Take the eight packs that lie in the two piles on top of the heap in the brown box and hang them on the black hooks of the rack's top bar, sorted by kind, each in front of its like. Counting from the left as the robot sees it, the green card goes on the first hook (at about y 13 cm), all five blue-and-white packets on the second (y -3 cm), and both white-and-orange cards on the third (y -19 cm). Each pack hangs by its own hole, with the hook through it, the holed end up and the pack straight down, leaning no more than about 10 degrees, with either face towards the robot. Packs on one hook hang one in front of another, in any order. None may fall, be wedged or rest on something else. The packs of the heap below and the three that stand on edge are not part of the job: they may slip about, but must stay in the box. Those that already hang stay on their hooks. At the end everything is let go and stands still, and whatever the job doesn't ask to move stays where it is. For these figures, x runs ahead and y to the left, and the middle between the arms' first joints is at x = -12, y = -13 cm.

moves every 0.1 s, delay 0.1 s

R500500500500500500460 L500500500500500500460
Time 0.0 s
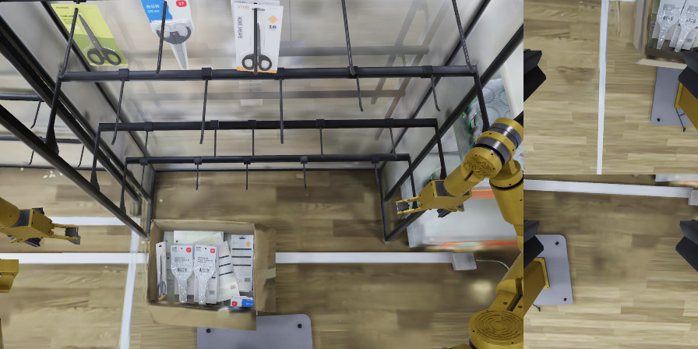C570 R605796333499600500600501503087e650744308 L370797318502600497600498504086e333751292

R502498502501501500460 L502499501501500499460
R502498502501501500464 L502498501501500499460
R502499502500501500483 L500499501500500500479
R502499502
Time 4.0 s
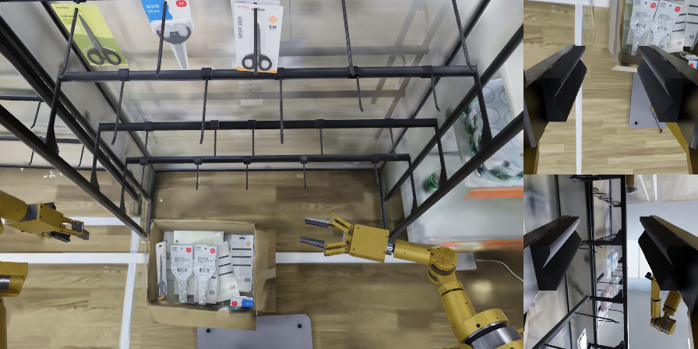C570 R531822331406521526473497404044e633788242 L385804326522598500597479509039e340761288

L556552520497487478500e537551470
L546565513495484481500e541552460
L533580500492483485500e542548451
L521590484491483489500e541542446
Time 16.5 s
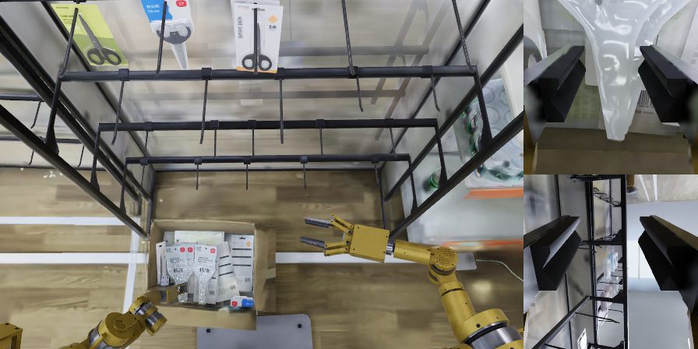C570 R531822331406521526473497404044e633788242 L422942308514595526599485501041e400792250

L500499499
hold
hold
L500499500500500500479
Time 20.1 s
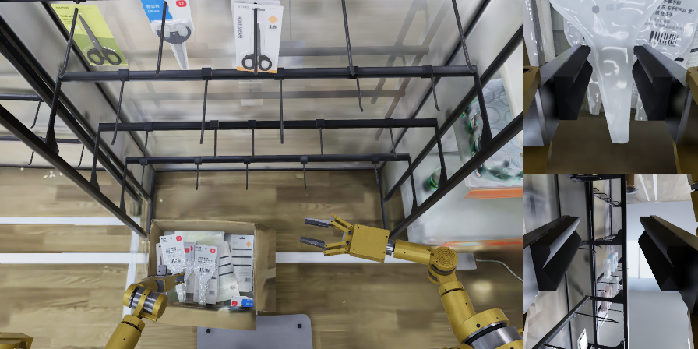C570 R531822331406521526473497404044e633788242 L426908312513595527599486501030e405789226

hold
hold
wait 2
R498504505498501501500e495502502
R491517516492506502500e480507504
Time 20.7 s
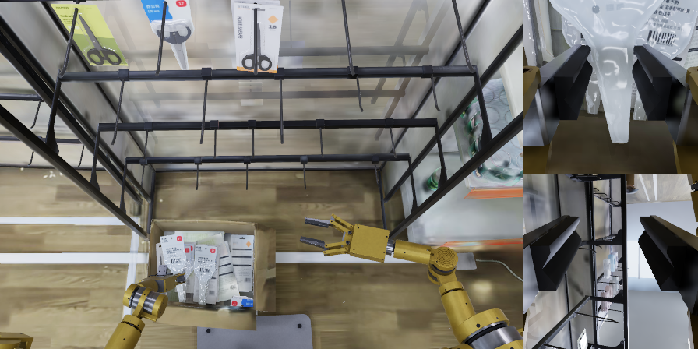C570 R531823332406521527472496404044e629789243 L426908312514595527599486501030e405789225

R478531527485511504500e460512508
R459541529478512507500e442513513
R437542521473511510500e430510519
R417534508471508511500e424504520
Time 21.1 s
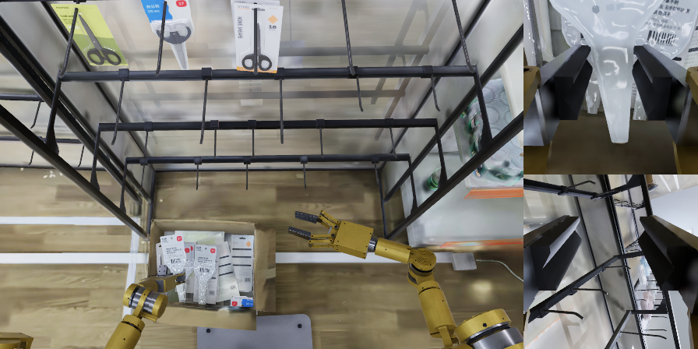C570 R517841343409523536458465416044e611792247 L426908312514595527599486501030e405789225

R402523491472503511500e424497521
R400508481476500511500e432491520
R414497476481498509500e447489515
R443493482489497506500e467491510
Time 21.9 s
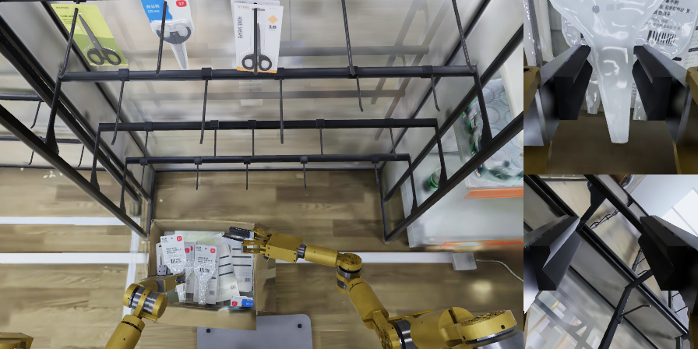C570 R473847334406520526468429438044e581790257 L426908312514595527599486501030e405788225

hold
L500476503
L501453507
L511447513506502499490
L519450514510505499490e490497480
L528458511512507498490e490496477
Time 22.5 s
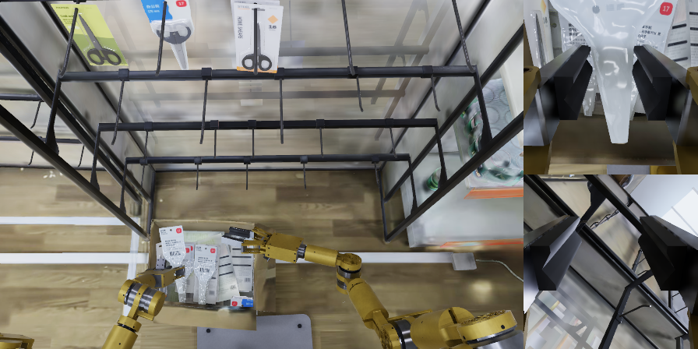C570 R473847334406520526468429438044e581790257 L433886318517592535599484495030e404787219

L534464513515509498490
L536468511516509498490
L537468510516509497490e488495480
L537469509515509498490e484498485
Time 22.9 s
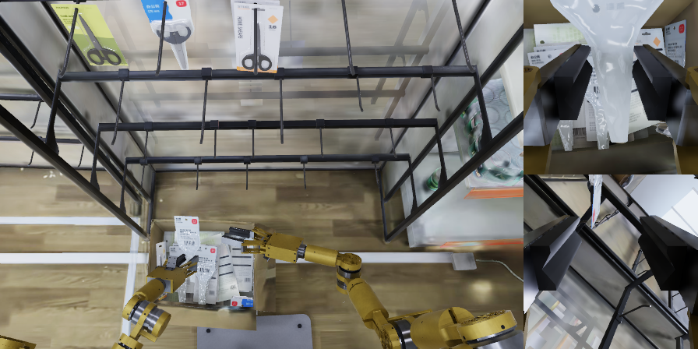C570 R473847334406520526468429438044e581790257 L449871324527581553596483478030e401785211

L536470510515509499490
L528481504509506499490
L517493497503502500490e493501500
L514495498e490503504
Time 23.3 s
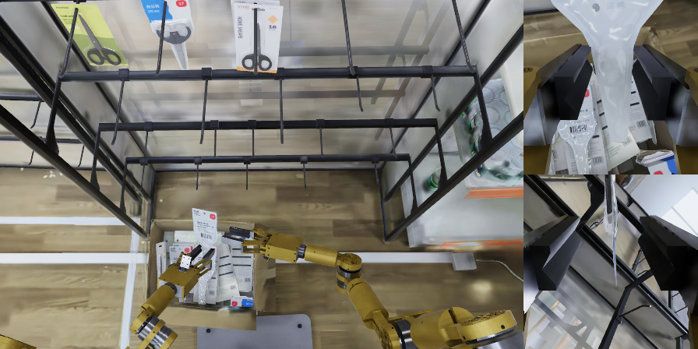C570 R473847334406520526468429438044e581790257 L459863326531573560594484471030e398784208

L512496498502502501490
L513495499502502500490
L510497498
L511497497e491504508
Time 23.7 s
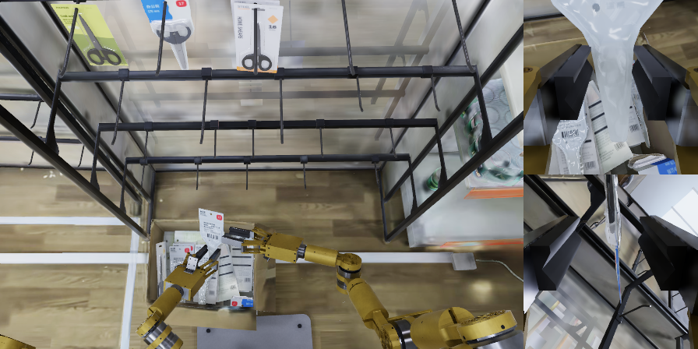C570 R473847334406520526468429438044e581790257 L463862325532572561594485468030e397785209

L513497497e488506510
L511498498
L510498498
L510498498e493503508
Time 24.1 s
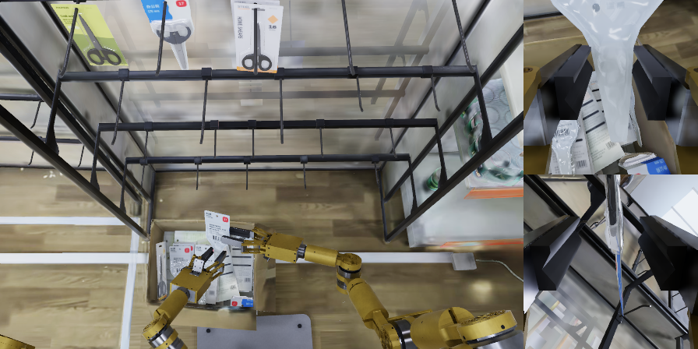C570 R473847334406520526468429438044e581790257 L467861323532573561594485468030e395786212

L509498498e489505511
L505498500
L506499499
L506499499e491504511
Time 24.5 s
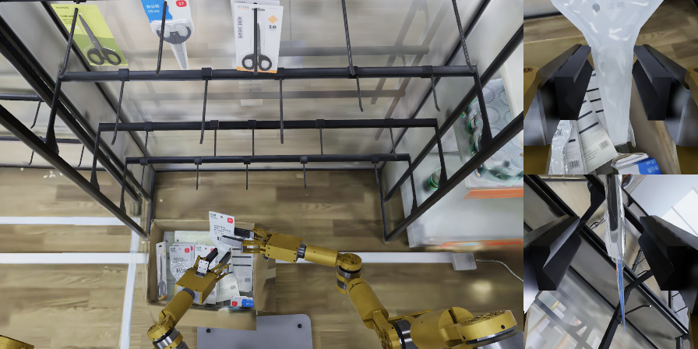C570 R473847334406520526468429438044e581790257 L471860322532573561594485469030e393787215

L506498499e487506515
L504498501
L505499500
L505499499e492503510
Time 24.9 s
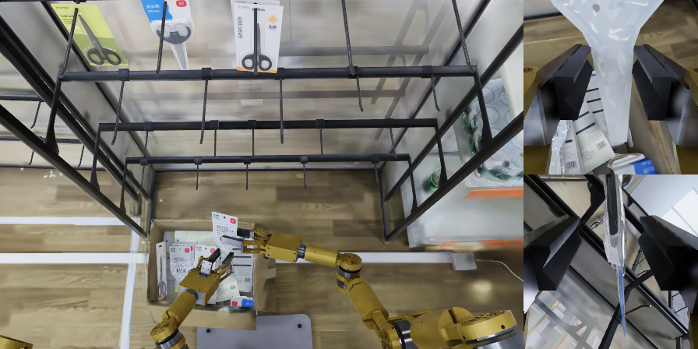C570 R473847334406520526468429438044e581790257 L473860322532573561594485468030e391789219

L504499499e489504513
L502498501
L502499500
L503499500e493502509
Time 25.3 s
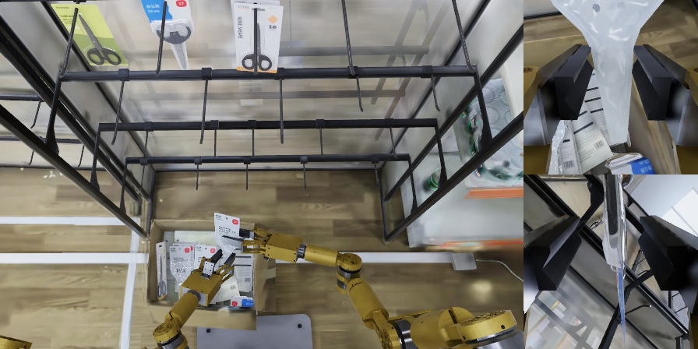C570 R473847334406520526468429438044e581790257 L474860321532573561594486468030e390789222

L503499500e491503512
L502499502
L502499501
L502499500
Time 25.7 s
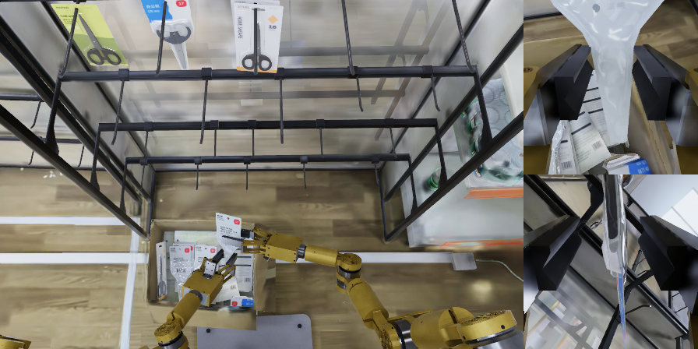C570 R473847334406520526468429438044e581790257 L475859321532573561594486468030e388790225

L502499499e494502509
L503499499e493502512
L502499502
L502498501
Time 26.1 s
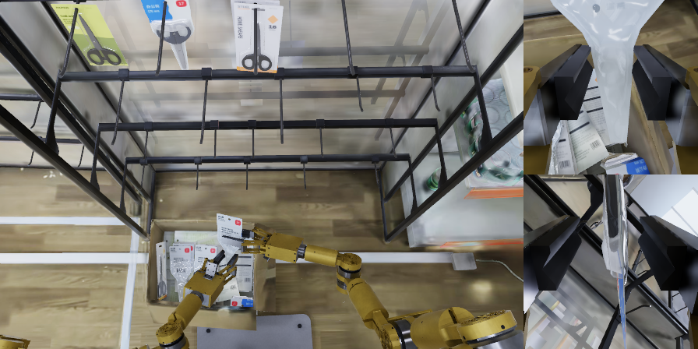C570 R473847334406520526468429438044e581790257 L476859321532573561594486468030e388790228

L502499500
L502500499e496501507
L502499500e494501509
hold
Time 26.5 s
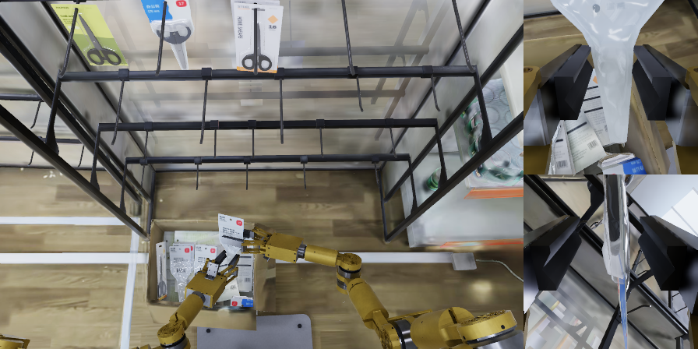C570 R473847334406520526468429438044e581790257 L477859321532573561594486468030e387791229

hold
hold
hold
R500500500500500500460
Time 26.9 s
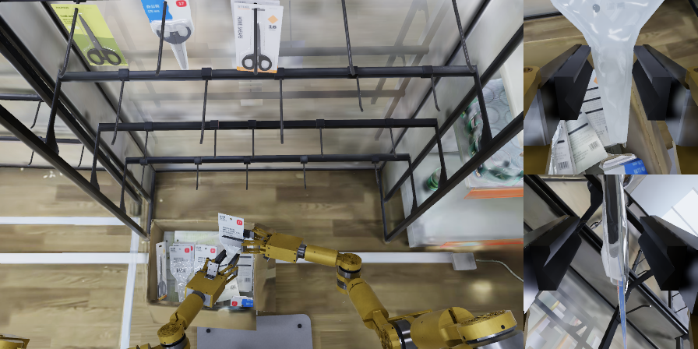C570 R473847334406520526468429438044e581790257 L477859321532573561594486468030e387791230

R500500500500500500460
R500500500500500500468
R500500501500501500487
R500500500500501500494
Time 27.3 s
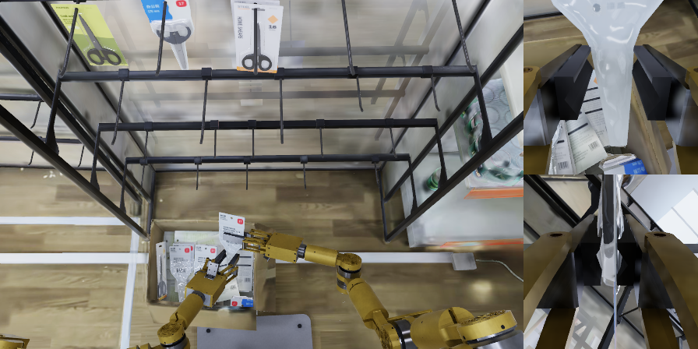C570 R473847334406520526467429437007e581790257 L477859321532573561594486468030e387791230

R500500499500500500494
R500500500500500500494
hold
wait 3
L500500500500500499516
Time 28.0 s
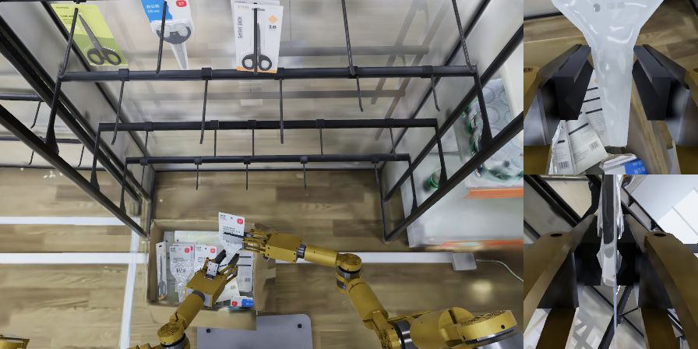C570 R473847334406520527467429437007e581789257 L477859321532573561594486468030e387791230

L501500500500500499516
L498496496500500500513
L496491493
L496490490e491500498
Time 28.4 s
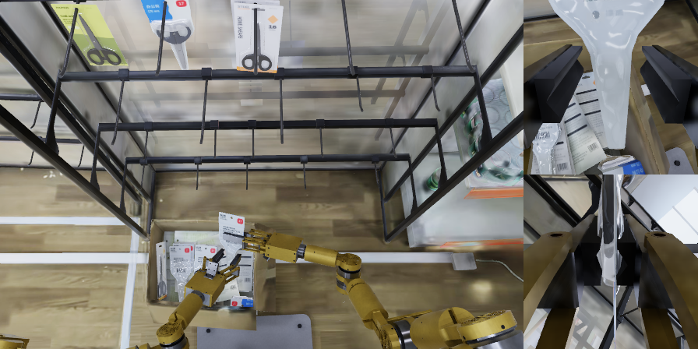C570 R473847335406520527467429438007e581789256 L477857320532572561594485469044e386791230

L495491490e490500498
L495490491
L496490490
L496491490
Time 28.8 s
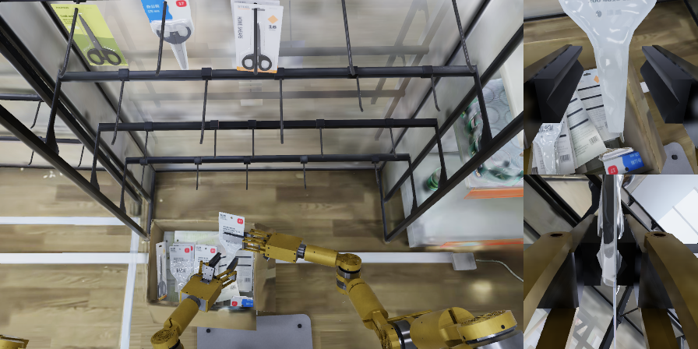C570 R473847335406520527467429438007e581789256 L475852316532572561594485469044e383791228

L496491491
L496490494500500499496
L497488498
L497486500500499499500
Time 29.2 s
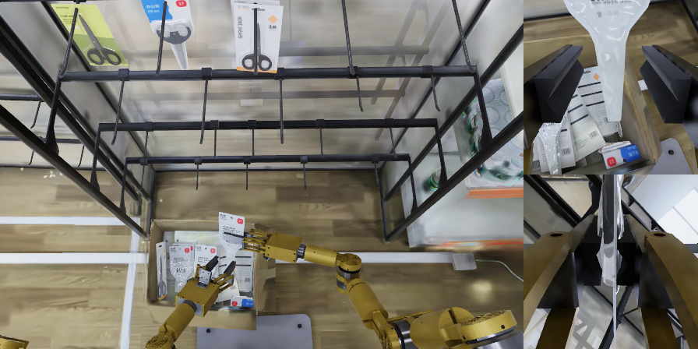C570 R473847335406520527467429438007e581790256 L473848314533572561594485468041e382790226

Re506501501 L498486500
Re506501501 L498486499500499499500e498500502
L497486500500499498500e497500503
L498486500
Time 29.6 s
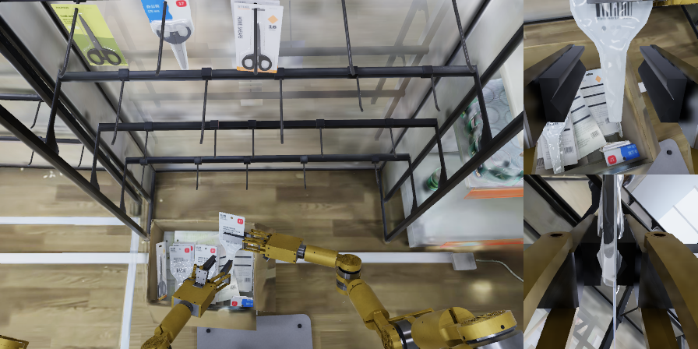C570 R473847334406520527467429438007e582790256 L472842314533572562594483470041e382790225

L498488500
R500499500504499499494 L499489501500499499500
R500500500508498498494 L499490502
R500500500508498498494 L499490502500499498500
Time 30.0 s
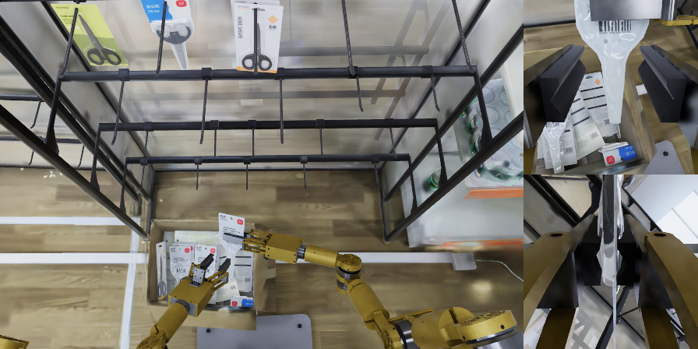C570 R474847334406520527467434433007e582790257 L471838314532571562594483471041e382790225

R500500500507498498494 L499491503
R500500500507499498494 L499492502
R500500501506499498494 L500492502
R500500500505499499494 L500493502500499499500e500501506
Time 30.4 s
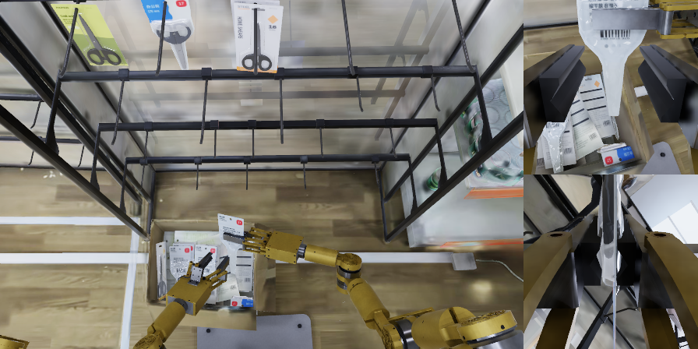C570 R474847335406520527466442426007e582790257 L470834315533571562594482471041e383790226

R500499500505499499494 L500494502e499501507
R500500500504499499494 L500494502
R500500500504499499494 L500495502
R500500501504499499494 L500495502
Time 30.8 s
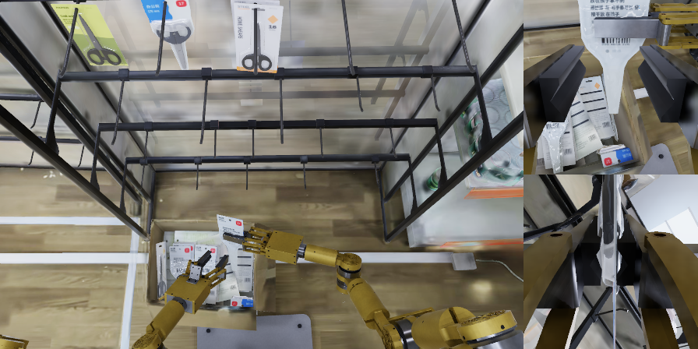C570 R474847335406520527466449421007e582790257 L469832316532571562594481472041e383790227

R500500500503499499494 L499496501500499499500
R500500500503500499494 L500496501
R500500500503500499494 L500497501
R500500500502499500494 L500497501
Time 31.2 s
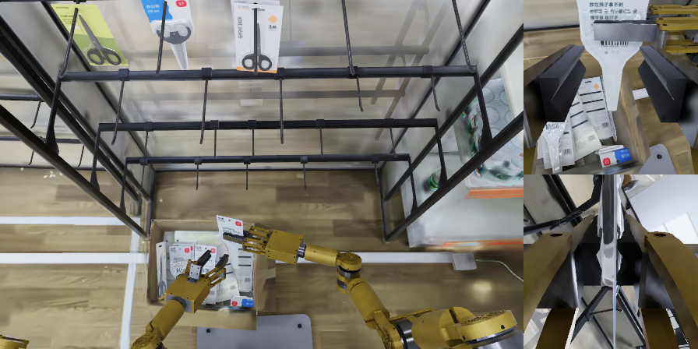C570 R474847335406521527466452419007e582790257 L470831316533571562594481473041e384790227

R500500500502499500494 L500497500
R500500501502500499494 L500497501
R500500500502500499494 L500497501
R500500500502499500494 L500497501
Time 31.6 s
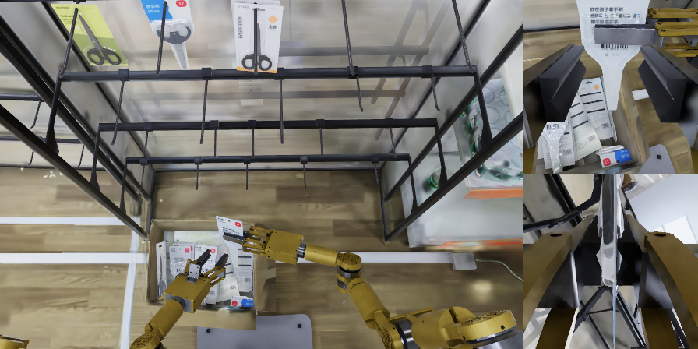C570 R474847335406520527466455417007e582790257 L469830316533571563594481473041e384790228

R500500500502499500494 L500498501500500499500e497501505
R500500500502500499494 L500498501e497501505
L500497502
R500500500503499500494 L500497501
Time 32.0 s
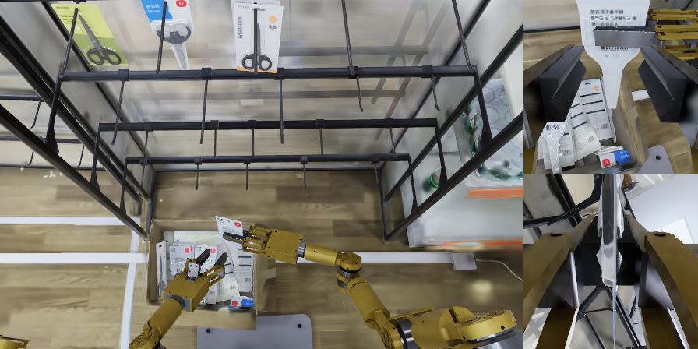C570 R474847335406520527467457416007e582790257 L469829316533571563594480473041e384791229

L500497501
R500500500502500499494 L500498501
R500499500523495494494e505501499 L501499501507515513494
R500499501543490489494e504501502 L500499500514531528494
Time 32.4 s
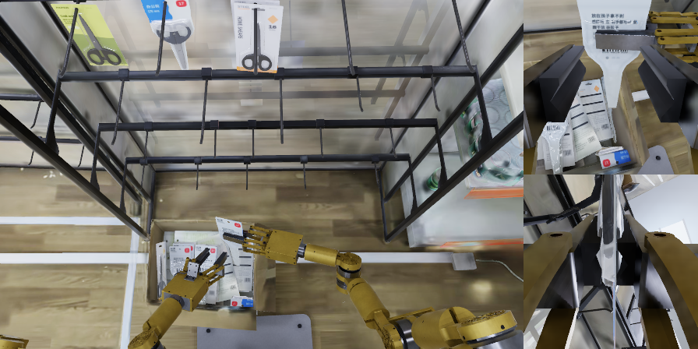C570 R473846335406520527468475409007e583790257 L469828316533571562592489463039e383791233

R501501499547490488494 L499498503517536532500
R500500500548490488494 L500498504517536532500
R500500500547490488494 L499498504517536532500e490498529
R500500500547489488494 L499497504517536531500e491497525
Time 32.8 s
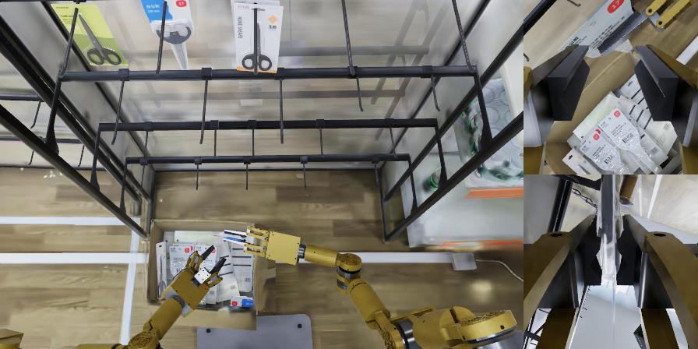C570 R473847334406521526486549414007e583790257 L469828316533571562551542425035e378790247

R500500500526494493494 L499499502517535531500
R500500500505499499494 L499499503517536532500
L500498504510520518500
L500497505503504503500e500500500
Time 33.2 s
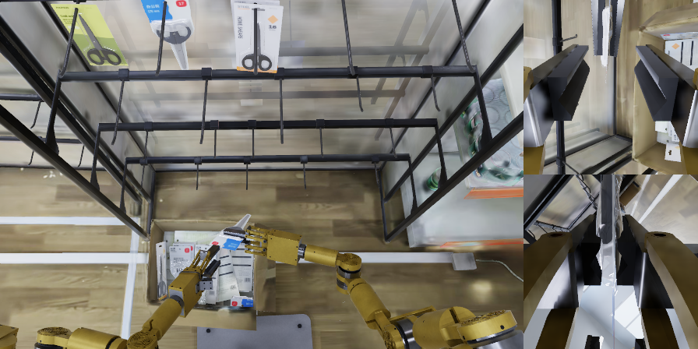C570 R473847334406521526494567426007e583790257 L469828317533571562494567426035e376789257

Le500502492
L500502498
hold
hold
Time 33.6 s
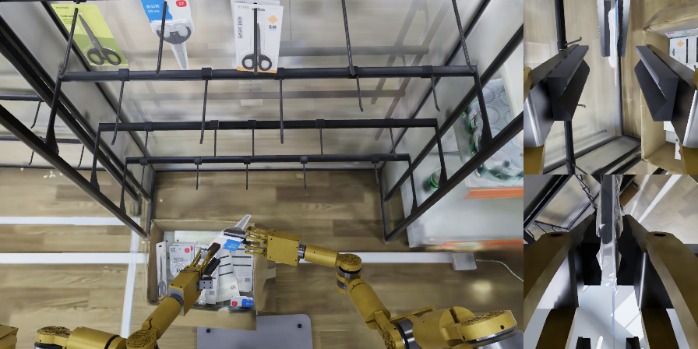C570 R473847334406521526494567426007e583790257 L469828317533571562494568427035e376789258

hold
L502504503500500500485
L503507505500500500485
L503508506500499500491
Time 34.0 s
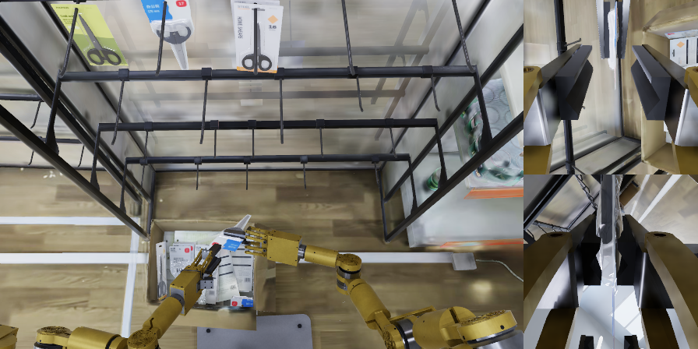C570 R473847334406521526494567426007e583790257 L470829317534570562494568427019e376789258

L502507506
L502506506e502502494
L502506505e502502492
L502506502
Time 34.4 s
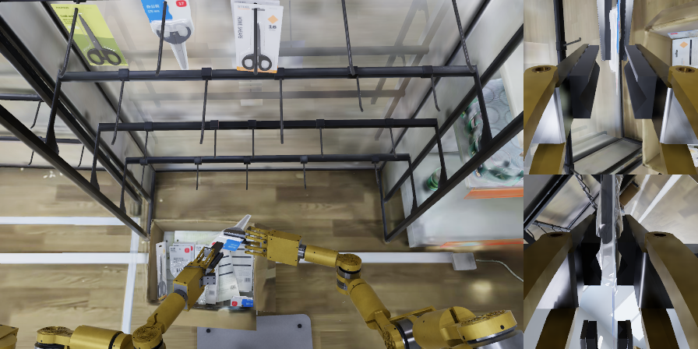C570 R473847334406521526494567426007e583790257 L471832320533571563495568427019e376789257

L502504502
L502504503
L502504503
L502504503
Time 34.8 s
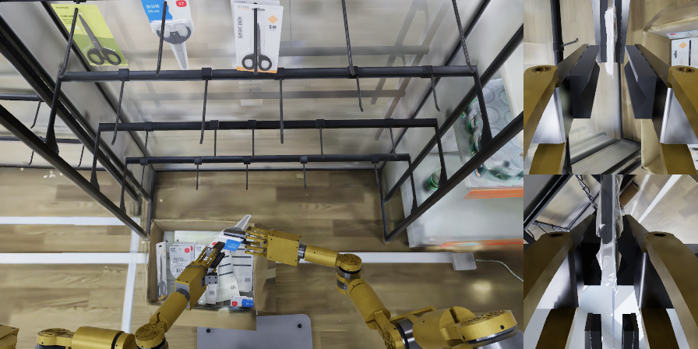C570 R473847334406521526494567426007e583790257 L472834321533571563494568427019e377789256

L501503503
L501503503e502501494
L501503502e503502493
L501503500
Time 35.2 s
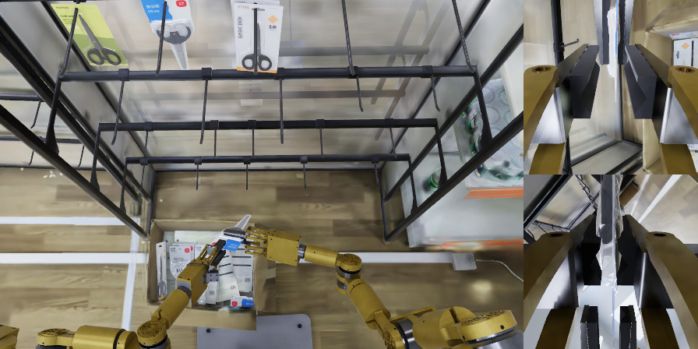C570 R473847334406521526494567426007e583790257 L472835322533571563495568427019e377789256

L501502501
L501502502
L501502502
L501502501
